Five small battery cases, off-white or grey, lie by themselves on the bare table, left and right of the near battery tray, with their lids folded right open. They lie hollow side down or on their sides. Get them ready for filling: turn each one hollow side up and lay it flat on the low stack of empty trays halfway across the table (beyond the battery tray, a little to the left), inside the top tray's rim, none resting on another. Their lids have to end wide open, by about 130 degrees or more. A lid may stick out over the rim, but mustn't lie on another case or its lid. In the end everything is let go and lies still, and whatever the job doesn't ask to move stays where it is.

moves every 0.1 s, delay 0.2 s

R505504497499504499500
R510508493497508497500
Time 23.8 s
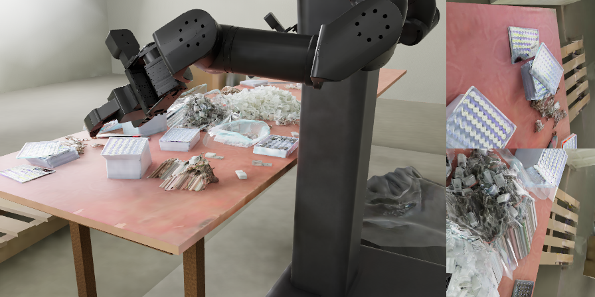C518 R518559616421558520523498597094e626515542 L439566470444562555570500571095e555515416

R518514485494513495460e508494481
R523517482493518495460e509491475
R528520476492520494461
R528520473491521493477
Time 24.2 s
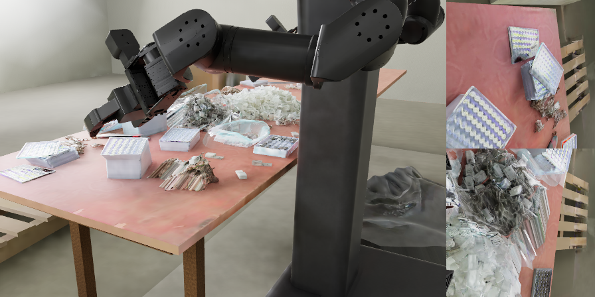C518 R525564612430564531542502591074e627513536 L439566470444562555570500571095e555515416

R528517471491522493492
R529516470492521493500e520484493
R530516469491521492500
R530516470491521492500
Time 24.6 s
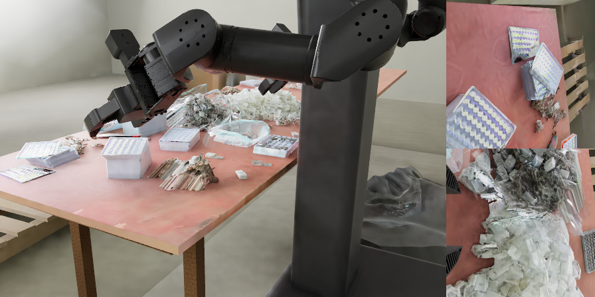C518 R539573600452576544573507568051e632508527 L439566470444562555570500571095e555515416

R527515469491521493500e512488494
R529517468491522493500e511489496
R528518468492521493500
R525519468492520493500
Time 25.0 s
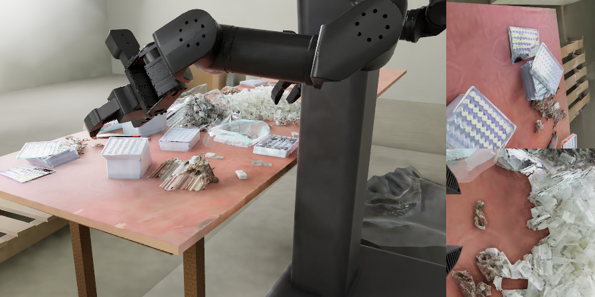C518 R551579588475585546592505540051e636503523 L439566470444562555570500571095e555515416

R519517474492516495500e502498500
R514516481494512496500e501501504
R508513490497508497500
R502510494497505498500
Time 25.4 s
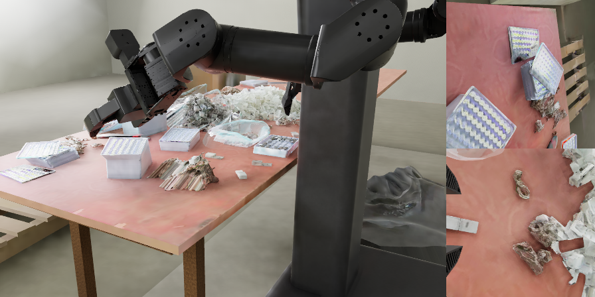C518 R558585580491590542598501519051e637502522 L439566470444562555570500571095e555515416

R500505498e501503510
Re505501512
hold
hold
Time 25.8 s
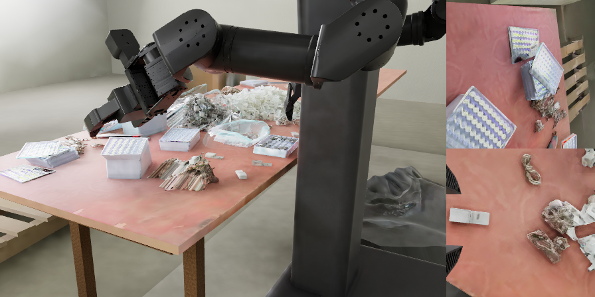C518 R559587578494591540599500515051e637503524 L439566470444562555570500571095e555515416

hold
hold
R498506501500501500479
R497512502500502500479
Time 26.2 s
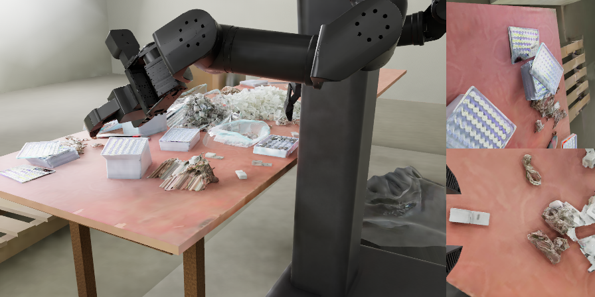C518 R559587578494591540599500515051e637504525 L439566470444562555570500571095e555515416

R496515502500504500484e497508513
R497515502500505500494e498508517
R498510501
R499508500500502500500
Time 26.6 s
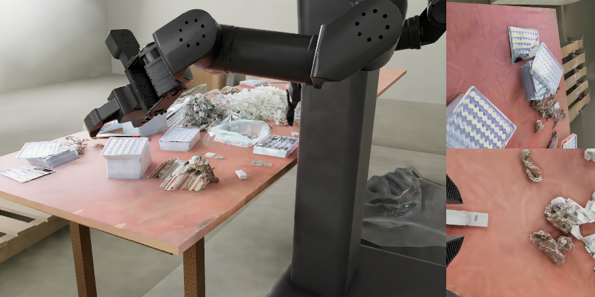C518 R558592579496591541600500509031e635506527 L439566470444562555570500571095e555515416

R499508501500504500500e499504513
R498508500500504500500e501504519
R498507501
R499507499500501500500
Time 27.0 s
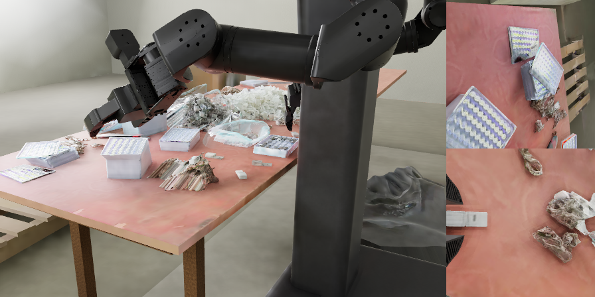C518 R557595580498591541600500504031e634507531 L439566470444562555570500571095e555515416

R500506500
R499505500e502502520
R499505501e504501526
R499503501500500500481
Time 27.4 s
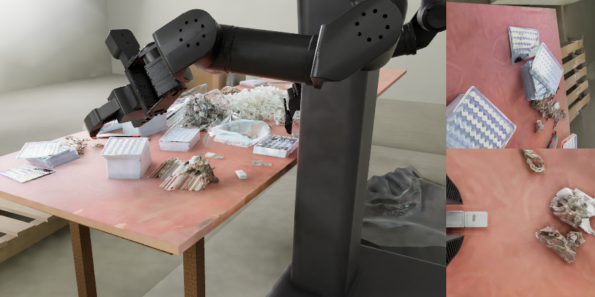C518 R557598580499591541600500502031e634508535 L439566470444562555570500571095e555515416

R500502498500500500481
R500501500500500500486e501500510
R500501499500500500495e501500510
R500500499500500500495
